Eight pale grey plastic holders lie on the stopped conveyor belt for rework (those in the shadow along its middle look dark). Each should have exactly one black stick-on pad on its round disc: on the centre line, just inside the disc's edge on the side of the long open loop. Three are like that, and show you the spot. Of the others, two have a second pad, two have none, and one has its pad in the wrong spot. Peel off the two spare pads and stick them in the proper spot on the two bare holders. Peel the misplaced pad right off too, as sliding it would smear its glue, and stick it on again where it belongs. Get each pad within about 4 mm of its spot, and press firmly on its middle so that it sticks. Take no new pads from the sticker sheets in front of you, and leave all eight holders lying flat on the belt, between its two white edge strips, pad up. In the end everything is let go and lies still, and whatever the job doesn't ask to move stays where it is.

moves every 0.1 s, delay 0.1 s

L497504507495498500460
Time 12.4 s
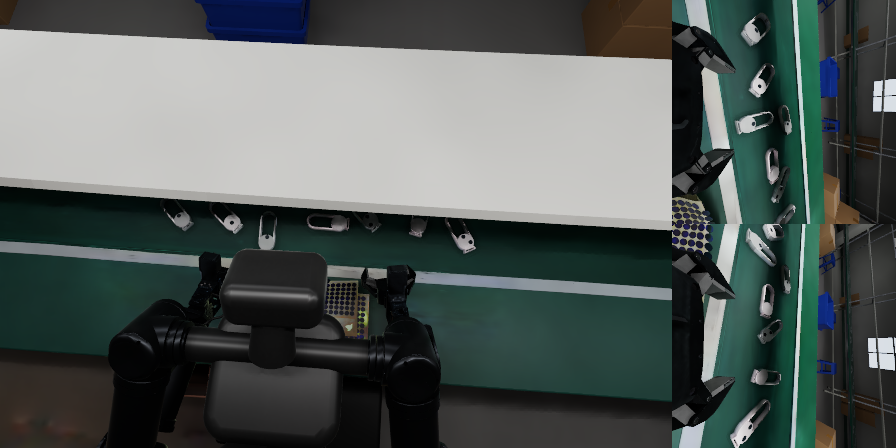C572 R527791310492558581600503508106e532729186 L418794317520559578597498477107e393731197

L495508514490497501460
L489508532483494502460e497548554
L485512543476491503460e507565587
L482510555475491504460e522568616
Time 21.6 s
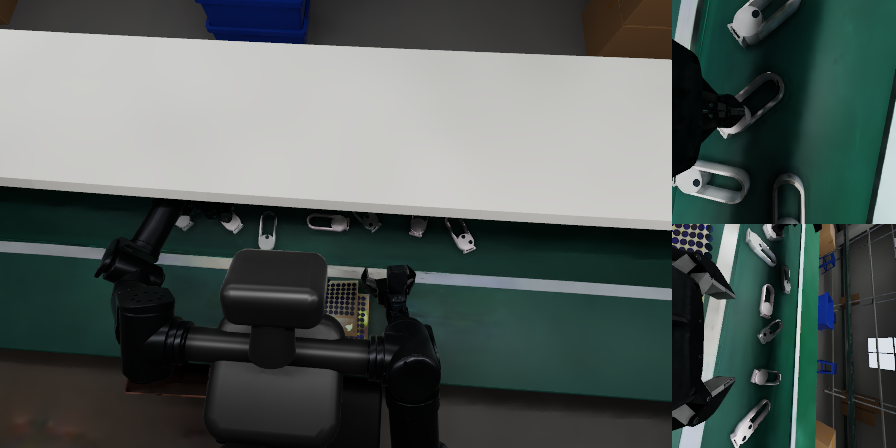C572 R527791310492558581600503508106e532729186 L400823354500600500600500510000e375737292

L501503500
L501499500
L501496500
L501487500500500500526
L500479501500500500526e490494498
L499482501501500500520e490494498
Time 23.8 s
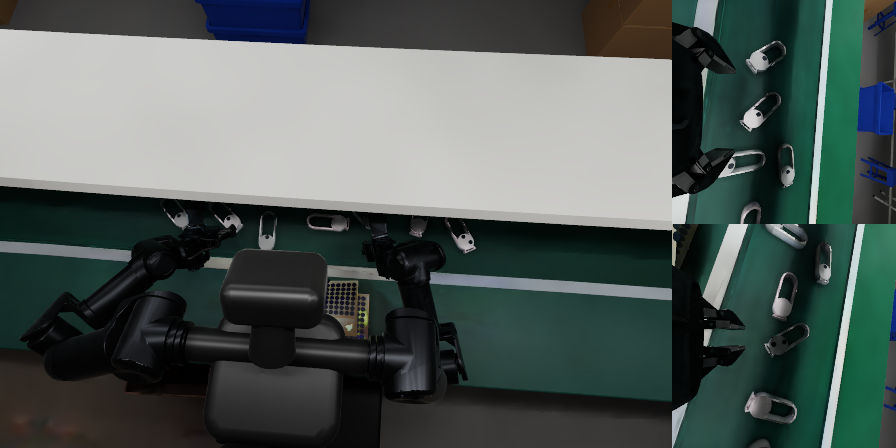C572 R518807330491592538598502520026e548753245 L399798340498583556600500502106e349726250

R511519562466493489500e510444653 L500501494
R518511555473496489500e500444623
R518503543481498490500e493449591
R514496529492499493500e495467549
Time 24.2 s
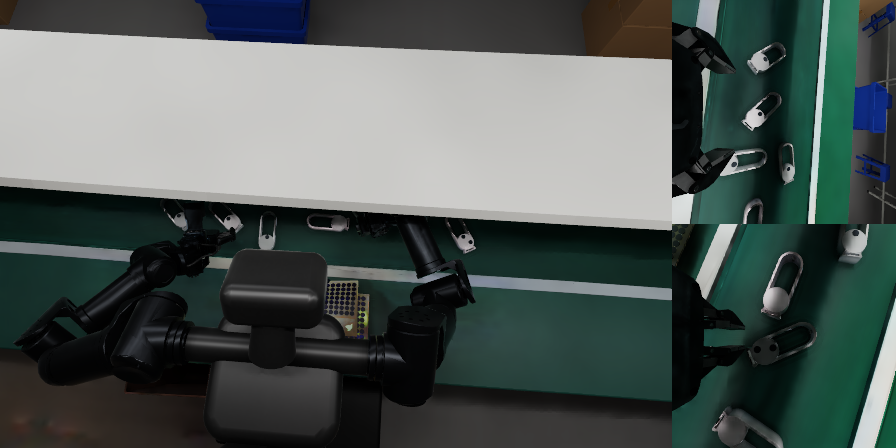C572 R517816344496600504596503527026e551743281 L399798338499582557600500502106e348724247

R506494515
R501498503
hold
hold
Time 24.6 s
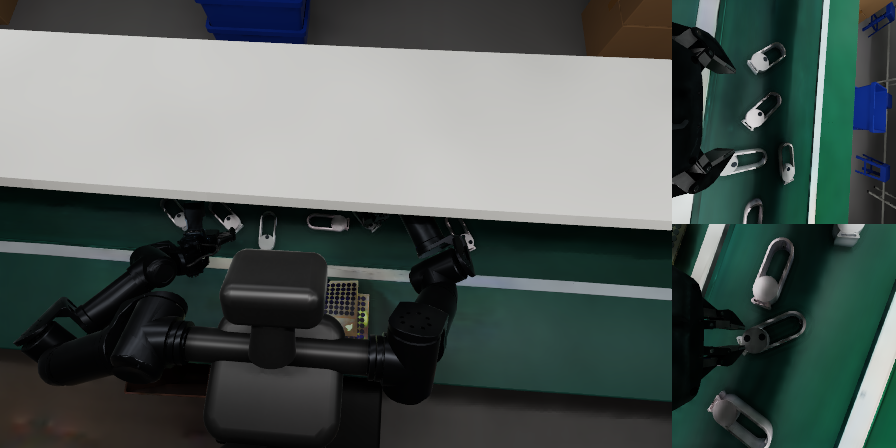C572 R520815349500600500596500528026e550736292 L399798338499582557600500502106e348724247

hold
R501508500
R502515500
R502517499
R502515500e506493505
R501511500e507492505
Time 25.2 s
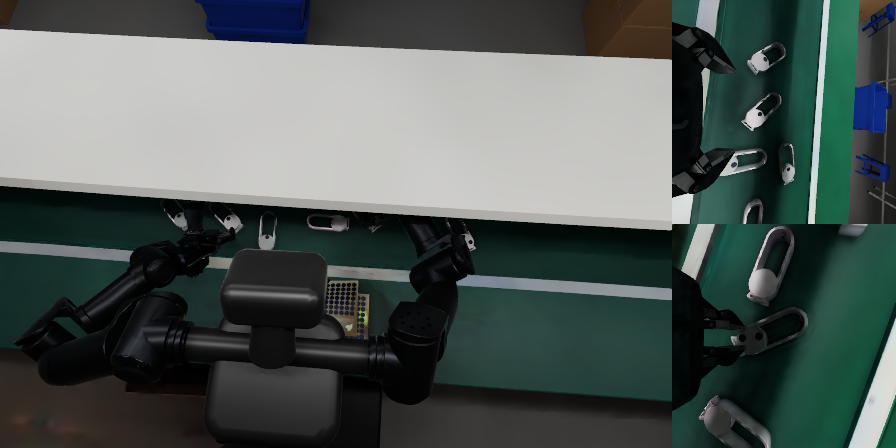C572 R519820349499600500596501527026e550736293 L399798338499582557600500502106e348724247

R505507501
R502504501
R501504500
R501503500
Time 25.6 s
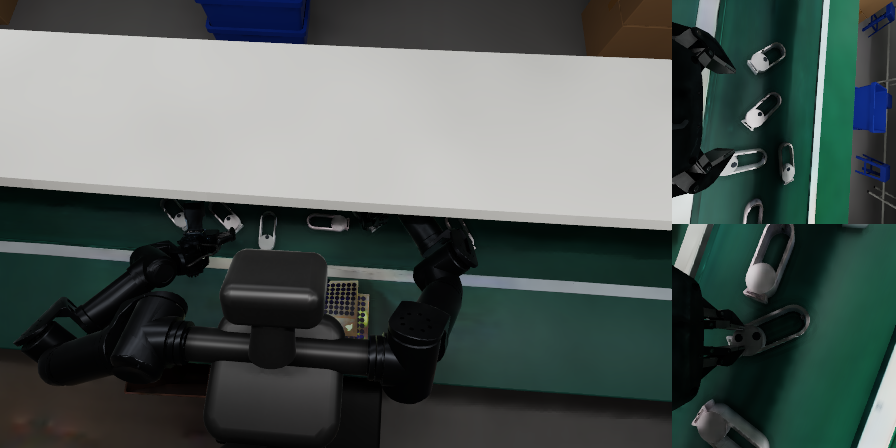C572 R520823349500600500596500528026e552734294 L399798338499582557600500502106e348724247

R501503500e503496502
R501503500e503497502
R501503500
R501503500
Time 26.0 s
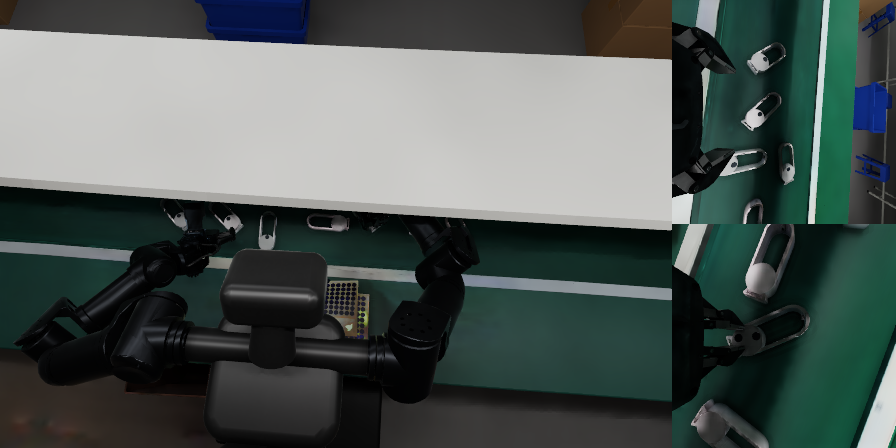C572 R520823349500600500596500528026e552733295 L399798338499582557600500502106e348724247

R501503500
R501503500
R501503500
R501503500
R501503500
R501503500
R501503500
R501503500
R501501500500501500495
R501500500500501500495
R500500500500501500483
R500501499500500500486
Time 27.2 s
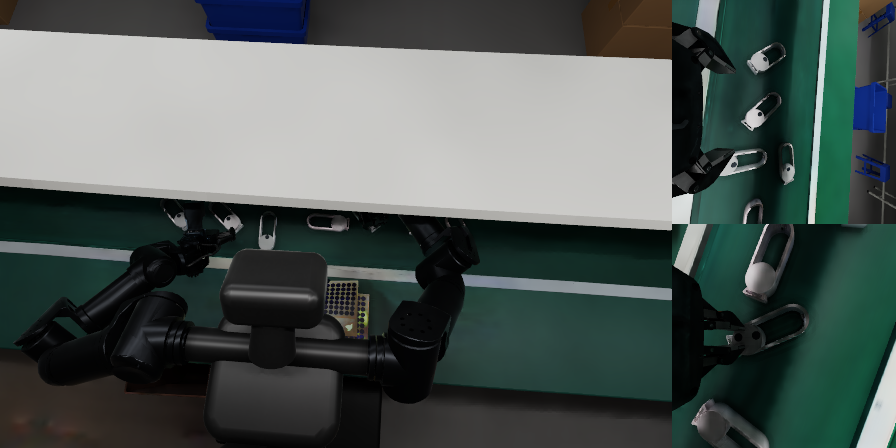C572 R520822349500600500596500528020e552733295 L399798338499582557600500502106e348724247

R500501499500500500491
hold
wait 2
R500500499505500501505
R500500499510500503500
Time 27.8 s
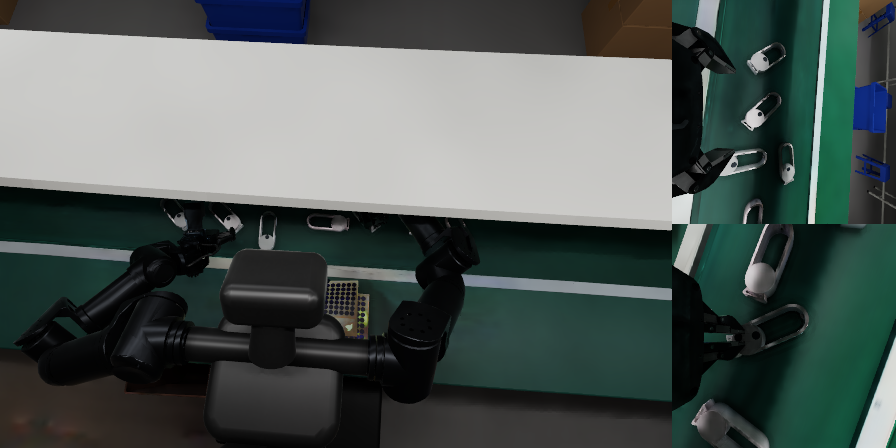C572 R520822349500600501596500528012e553733294 L399798338499582557600500502106e348724247

R500495498507500502500e520500486
R500489498e512495497
R486482503499499499500
R471477507498500499500
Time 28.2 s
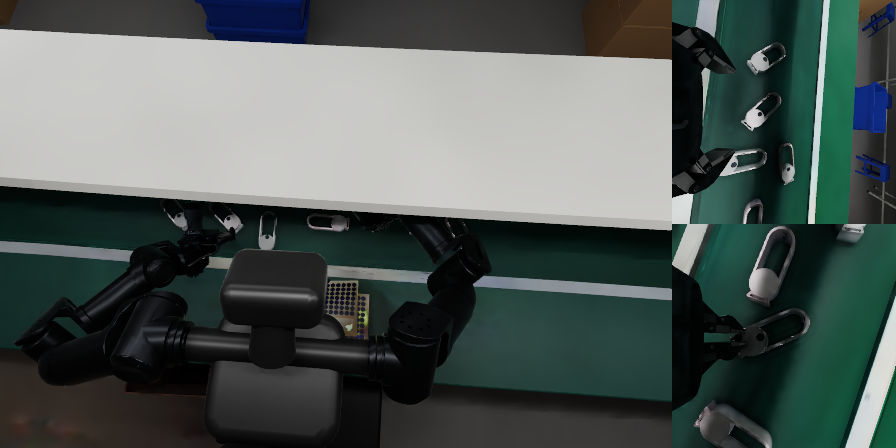C572 R519820348498600507596499527012e558734290 L399798338499582557600500502106e348724247

R450480508497500501500
R442485508497500501500
R443492507497499500500
R449497507497499500500e461491523
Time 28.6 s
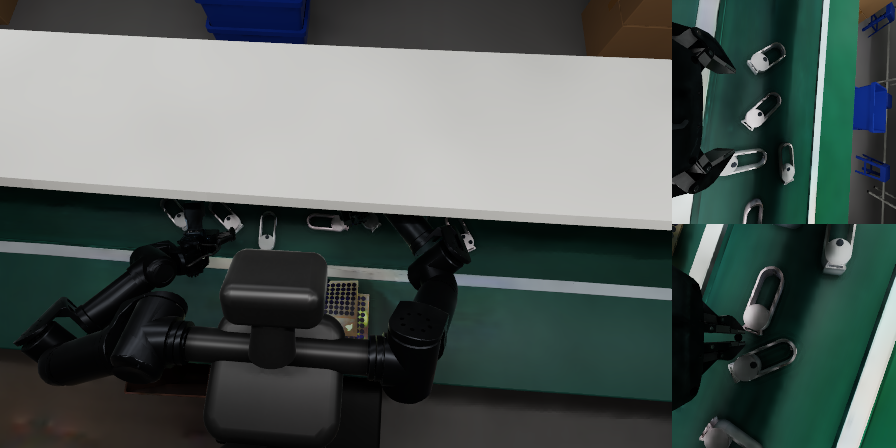C572 R502814350500600503596500527012e547734296 L399798338499582557600500502106e348724247

R465499506e473489518
R479498506
R491499504
R495500502
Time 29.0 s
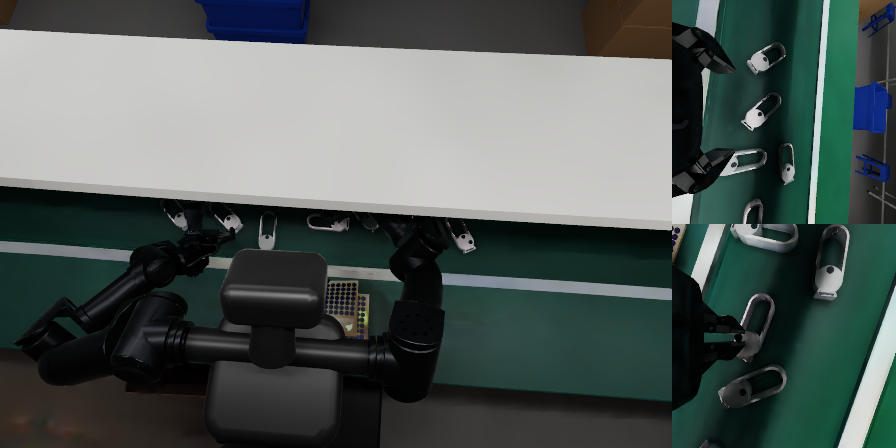C572 R490815351500600500596500527012e537732301 L399798338499582557600500502106e348724247

R499500502
R499498502e500494505
R499498502e500494505
R502498503
